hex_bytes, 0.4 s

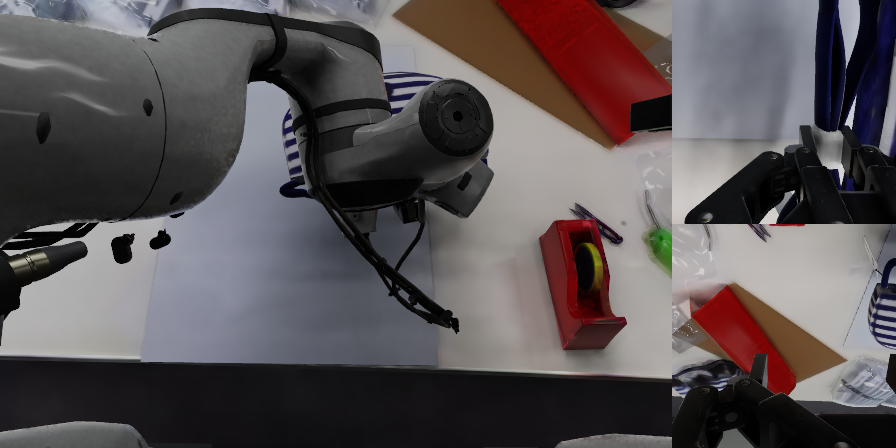R 345 458 356, -1 85 52, -100 0 -2, 88. L 69 686 428, -8 92 39, -18 -39 90, 25. Camera 867, -2 89 46, 100 2 0

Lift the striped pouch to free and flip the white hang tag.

8008008008008008000008AD7F3810800800800FFA
